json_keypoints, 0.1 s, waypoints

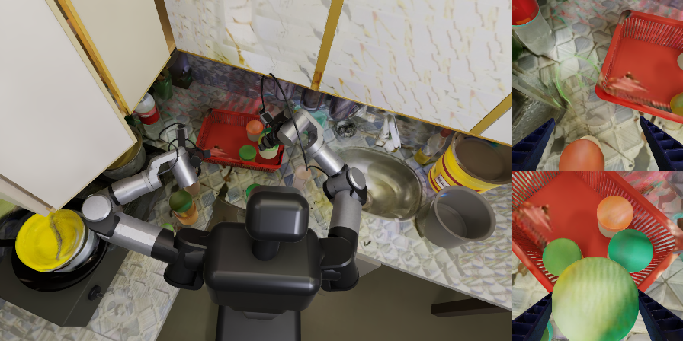R 522 -7 186, 40 34 -85, 65 -76 0, 89. L 433 306 207, 67 13 -73, 20 -98 0, 102. Camera -193 20 1269, 47 1 -88, 5 -100 1
{"right": {"points": [474.1, -47.8, 288.4, 486.2, 34.6, 186.1, 557.1, -48.9, 185.9]}, "left": {"points": [352.6, 290.2, 295.2, 445.1, 246.6, 207.6, 420.7, 366.1, 207.2]}}

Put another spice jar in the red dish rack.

{"right": {"points": [474.6, -48.4, 288.5, 499.2, 19.0, 186.3, 544.3, -33.1, 186.1]}, "left": {"points": [351.8, 289.8, 294.6, 444.9, 245.5, 207.6, 419.6, 366.3, 206.5]}}
